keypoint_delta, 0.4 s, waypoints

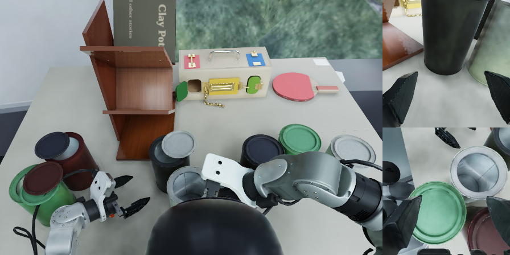R 25 488 229, -64 75 15, 25 2 97, 78. L -153 600 318, 77 26 59, 63 -11 -77, 81. Camera 674, -2 76 65, 100 3 0

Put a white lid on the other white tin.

R472514621481490531515489529 L500500500
